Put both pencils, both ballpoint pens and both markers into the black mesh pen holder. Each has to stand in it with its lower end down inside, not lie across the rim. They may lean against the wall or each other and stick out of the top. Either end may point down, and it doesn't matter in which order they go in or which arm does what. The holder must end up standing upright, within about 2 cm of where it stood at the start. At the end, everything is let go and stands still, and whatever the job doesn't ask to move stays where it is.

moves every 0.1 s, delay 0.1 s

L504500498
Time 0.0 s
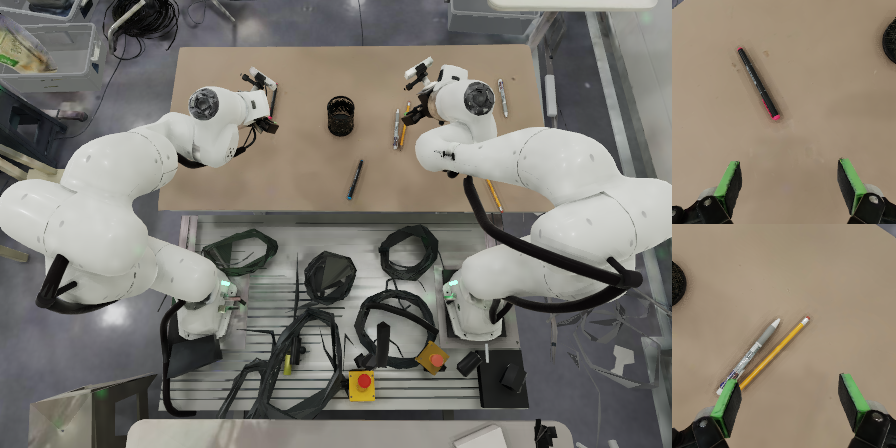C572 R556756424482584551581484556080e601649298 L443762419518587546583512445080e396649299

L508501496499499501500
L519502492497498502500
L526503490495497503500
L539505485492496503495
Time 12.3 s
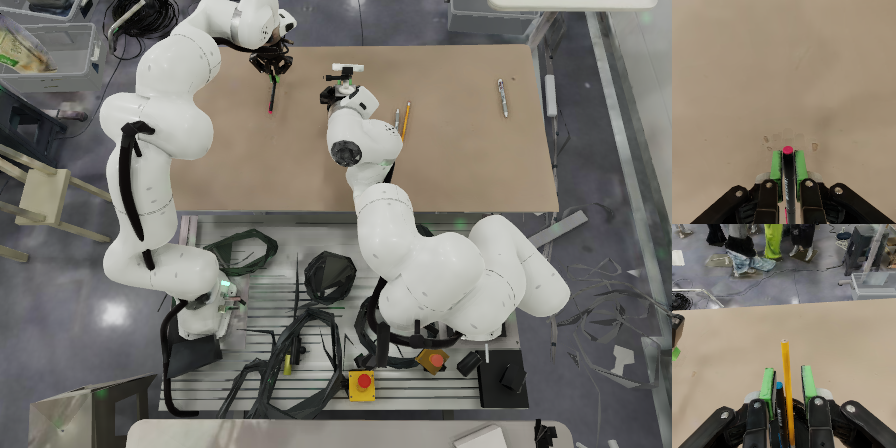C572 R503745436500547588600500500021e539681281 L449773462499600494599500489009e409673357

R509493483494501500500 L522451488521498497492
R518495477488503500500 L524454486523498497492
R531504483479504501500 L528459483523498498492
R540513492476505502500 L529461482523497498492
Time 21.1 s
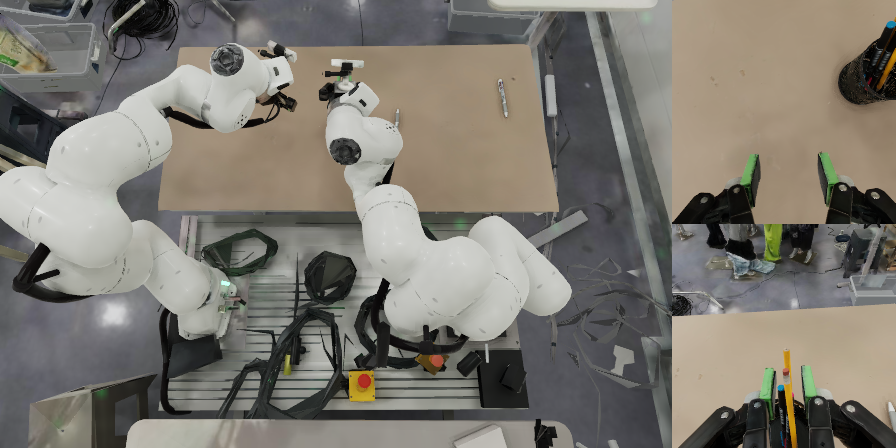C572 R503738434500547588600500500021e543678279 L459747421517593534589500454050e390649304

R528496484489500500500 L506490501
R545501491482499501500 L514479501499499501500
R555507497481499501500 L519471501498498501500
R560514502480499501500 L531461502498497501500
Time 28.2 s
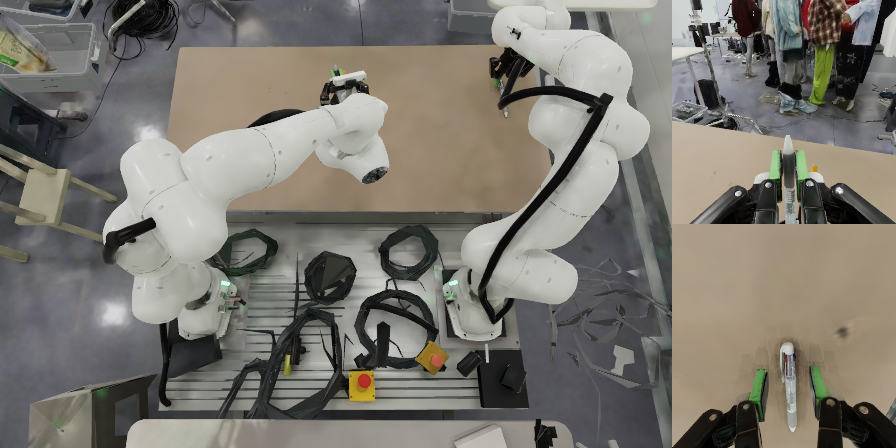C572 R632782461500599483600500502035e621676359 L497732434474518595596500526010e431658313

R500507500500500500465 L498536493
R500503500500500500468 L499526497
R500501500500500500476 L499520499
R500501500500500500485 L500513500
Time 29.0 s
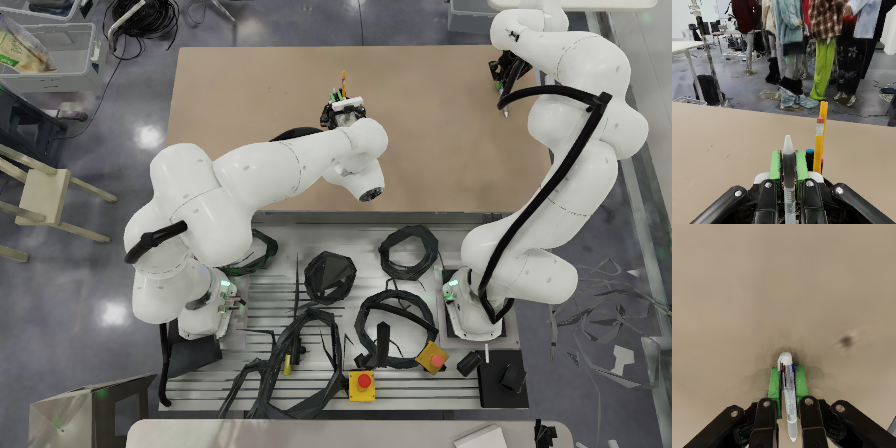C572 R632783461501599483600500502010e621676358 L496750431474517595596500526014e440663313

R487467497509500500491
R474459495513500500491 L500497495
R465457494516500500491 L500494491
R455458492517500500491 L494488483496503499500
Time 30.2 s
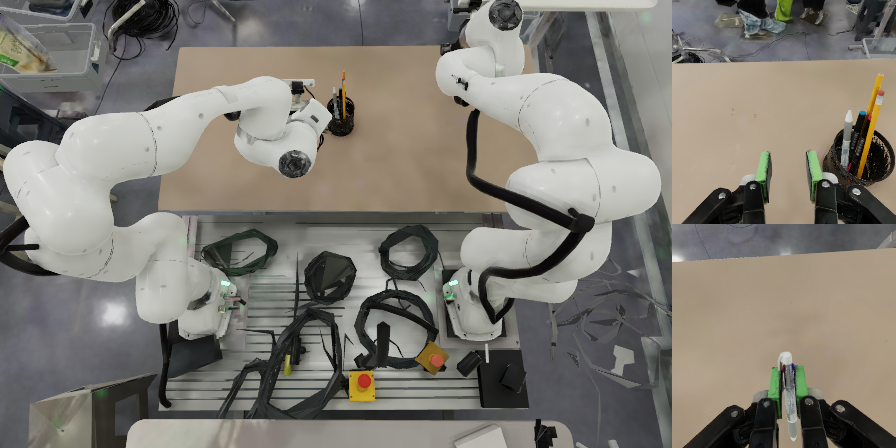C572 R579739453499588547600500501010e593650312 L472743418501561579600500500032e383651312

R443482488515501499491 L459503497482511502506
R444484487515501500491 L460503498483510502509
R444487487515501499491e477504479 L459504499483510503506
R444489488514501499491e470508480 L460505499483510504509
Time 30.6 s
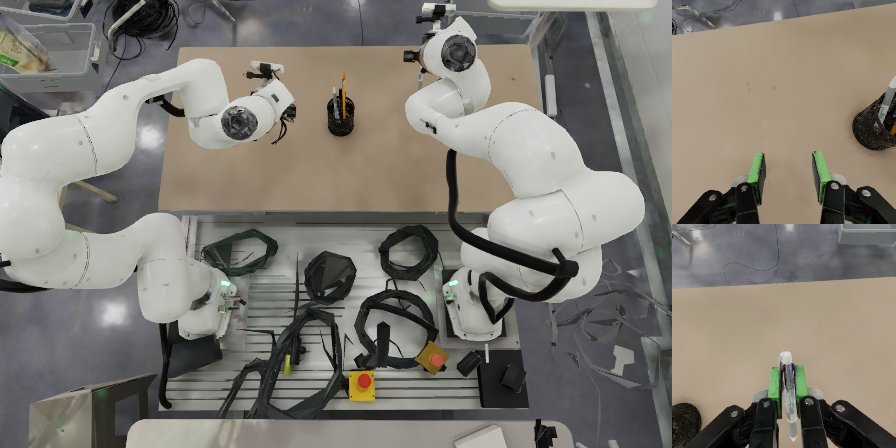C572 R554731447499576565600500502010e584651300 L455744417509579561599500485043e361658309

R443490489514501499491 L459505500484509504506
R443492489513501499491 L465504501487508503500
R441494488513501499491 L470503501489507503500
R441497490512501499491 L480502501492505503500
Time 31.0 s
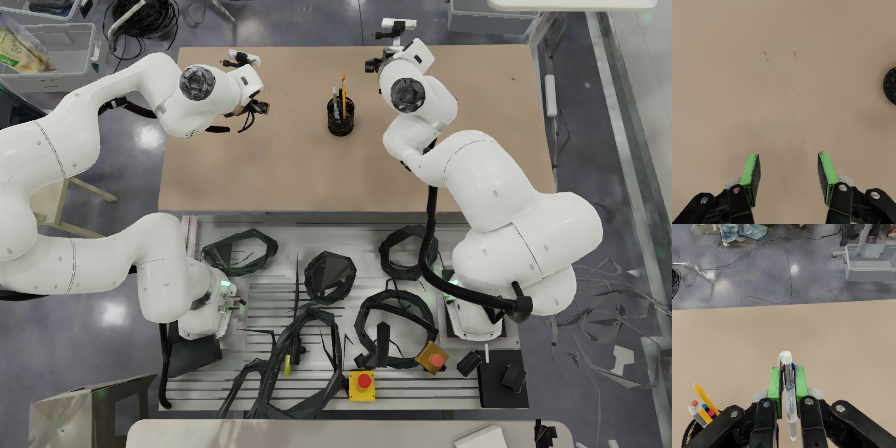C572 R528726441498562579600501502010e569657290 L438746417512590542596500473050e348665308

R443498492511501499491 L488501501495503502500
R452500494509501499491 L497501500
R461501496507501499491
R478503499504501500491
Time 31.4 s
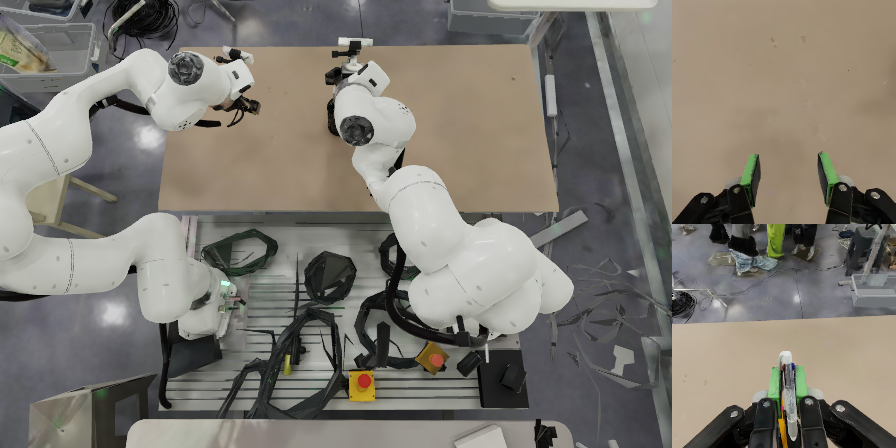C572 R505725436499549587600500502010e552668281 L434747417511593536595501469050e346667308

R487503501
R498503501
R500502501
R502503501
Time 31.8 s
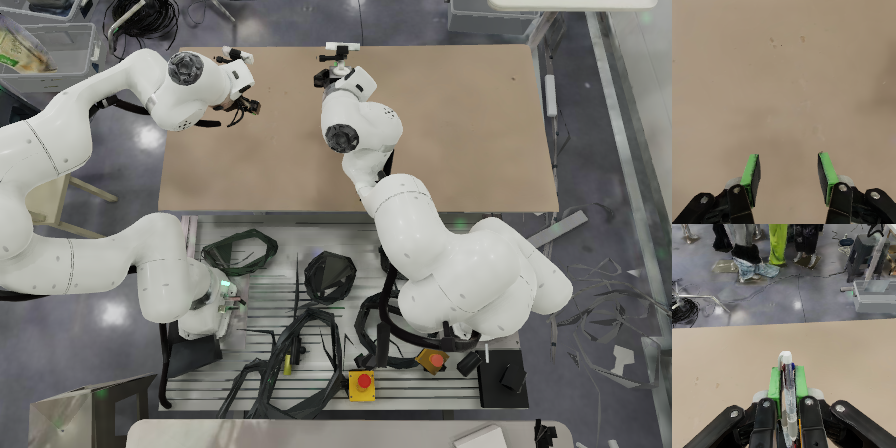C572 R499725435499547588600500501010e548672280 L434747417511593536595500469050e346667308

R502503501
R502503501
R502503501
R501502500
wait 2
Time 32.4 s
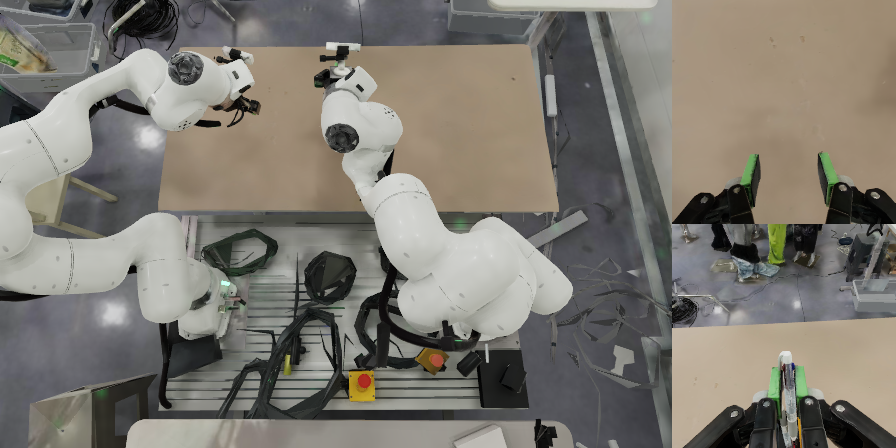C572 R500726435499547588600500501010e547673280 L434747417511593535595500469050e346667308

R501506498
R501512496
R502525492
R503533489501501500491
R503537490
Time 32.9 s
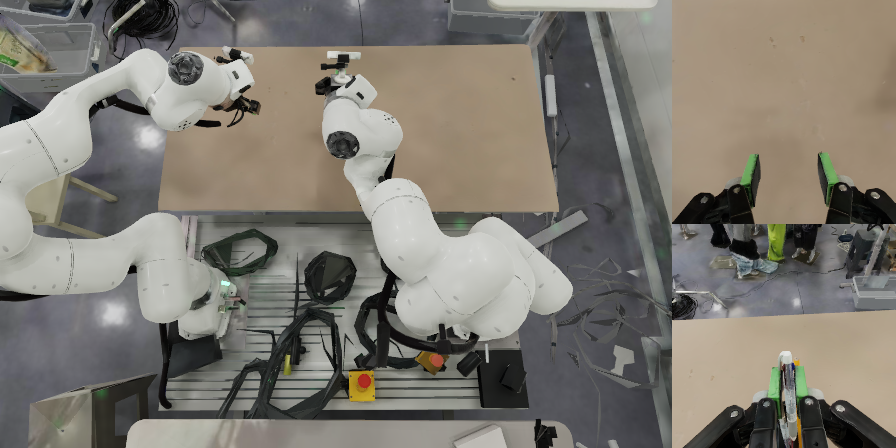C572 R501733433499548588600500501010e545675279 L434747417511593535595500469050e346667308

R501534493
R500527498
R501520500
R500512500
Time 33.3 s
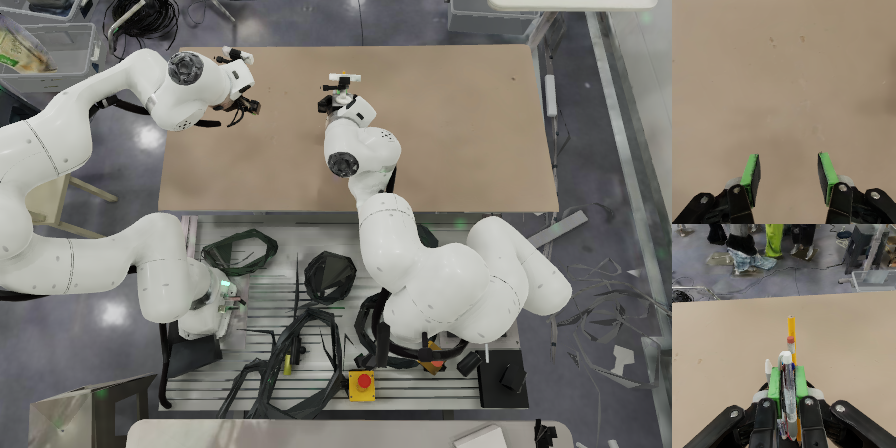C572 R501747430500547588600500500010e540682277 L434747417511593535595500469050e346667308

R500510499
R500505500501500500514
R500502501501500500512
R500500501500500500512
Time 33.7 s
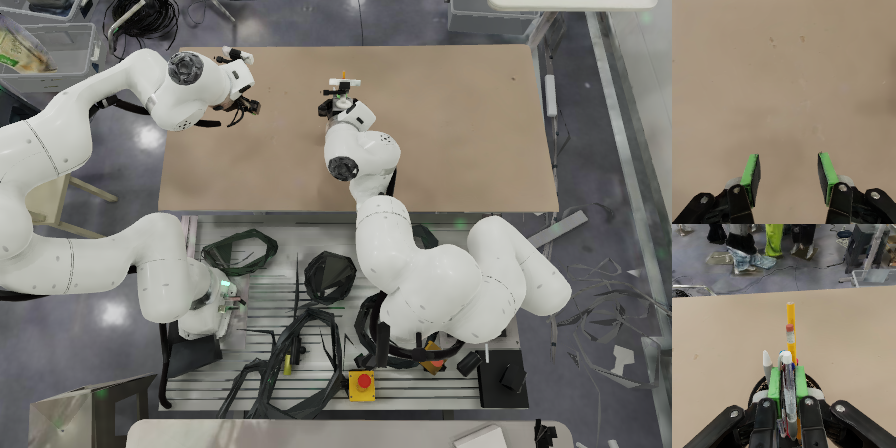C572 R501750430500547588600499500014e538685277 L434747417511593535595500469050e346667308

hold
R500498497
R500495493
R499488483
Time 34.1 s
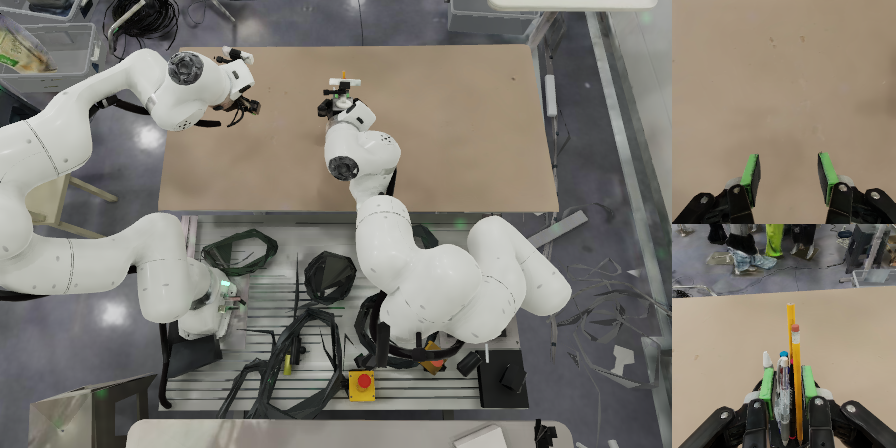C572 R501750430500547588600500500022e539684276 L434747417511593535595500469050e346667308

R500484475
R500478466498501500517
R501475463496501500517
R500477466494500500533
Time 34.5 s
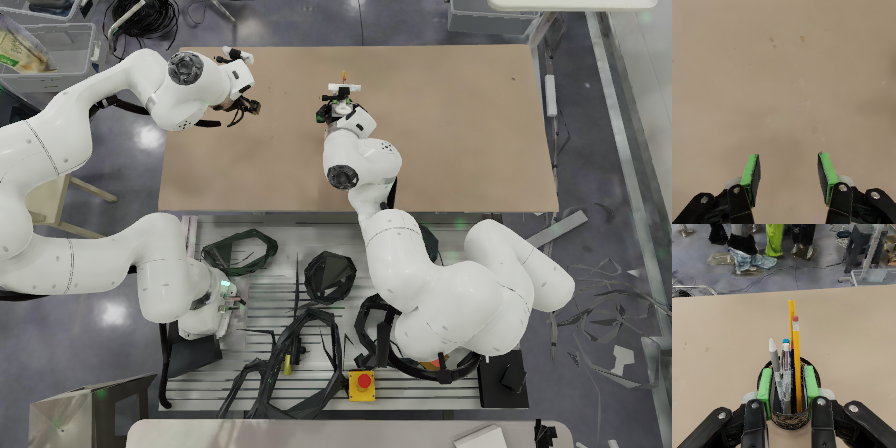C572 R501742419500548588600500500029e546680268 L434747417511593535595500469050e346667308

R501481472493500500525
R502489484495500500519
R501494489496500499511
R501499496
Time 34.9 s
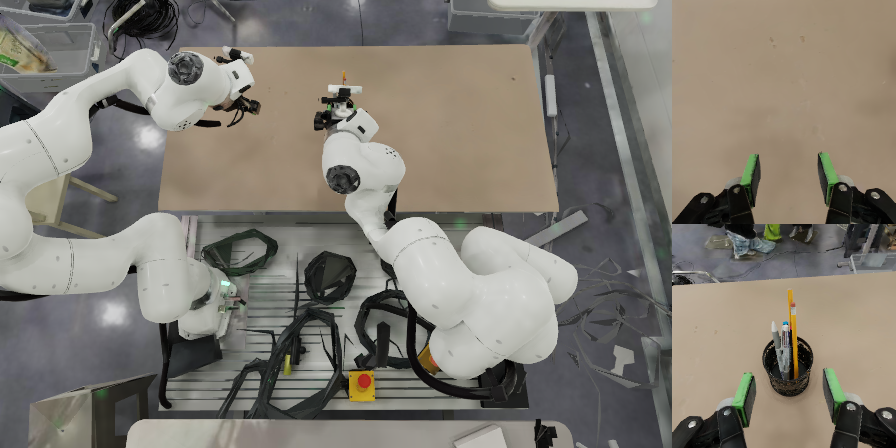C572 R501735410500555584600500500058e559672262 L434747417511593535595500469050e346667308

hold
hold
hold
hold
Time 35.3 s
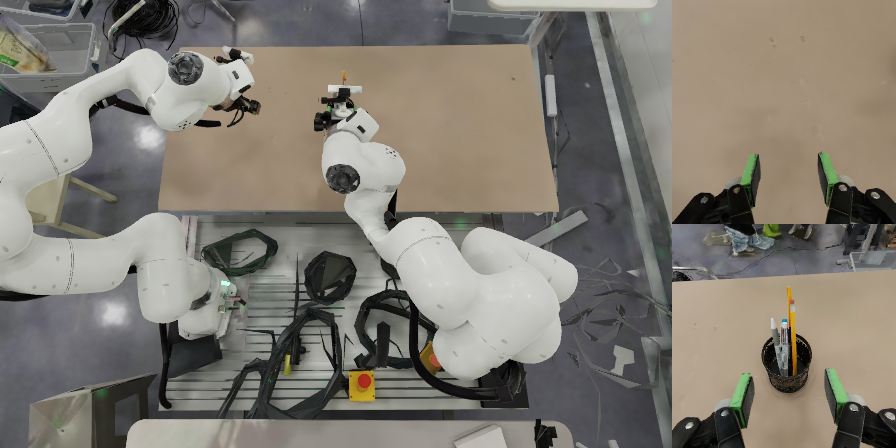C572 R501735409500556583600499500060e561671262 L434747417511593535595500469050e346667308

hold
hold
hold
hold
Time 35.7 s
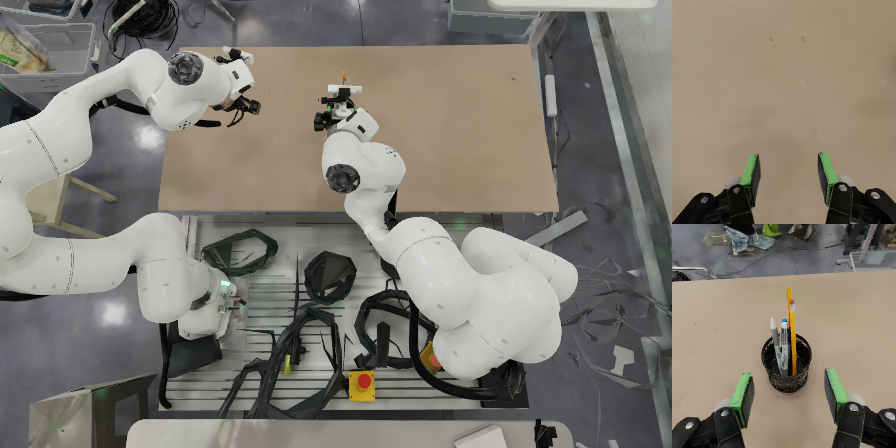C572 R501735409500556583600499500060e561671263 L434747417511593535595500469050e346667308

hold
hold
hold
hold
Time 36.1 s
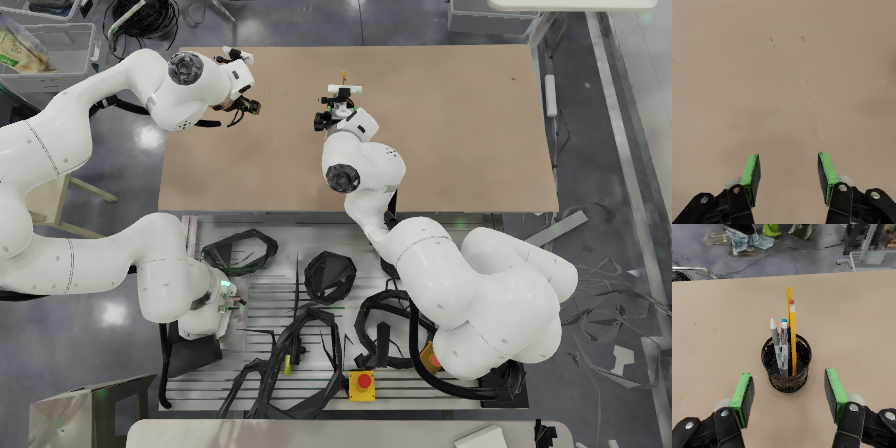C572 R501735409500556583600499500060e561671263 L434747417511593535595500469050e346667308

hold
hold
hold
hold
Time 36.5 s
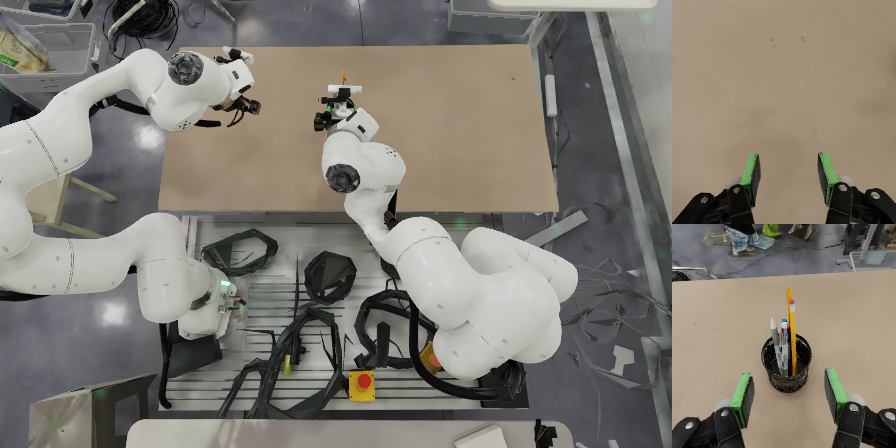C572 R501735409500556583600499500060e561671263 L434747417511593535595500469050e346667308

done
